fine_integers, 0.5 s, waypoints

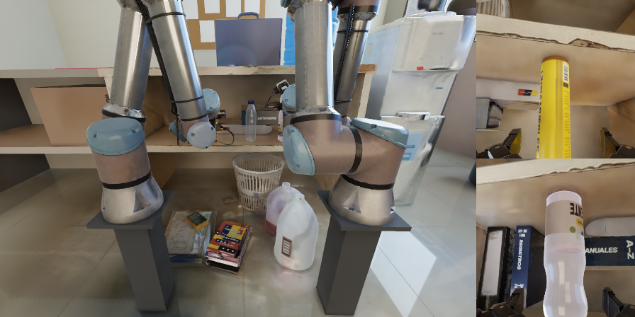R 498 -211 187, 95 -17 -26, 17 98 0, 88. L 493 166 145, 92 16 -36, -17 99 0, 88. Camera -461 3 333, 92 3 -38, 2 -100 -1
49752,-21134,18713,1626,18298,-1215,8760,49335,16595,14513,-1661,19322,1123,8752

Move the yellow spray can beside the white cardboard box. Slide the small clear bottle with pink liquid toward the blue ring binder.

50343,-20720,18313,1603,17977,-1233,8760,49944,16209,13713,-1731,19230,1147,8753
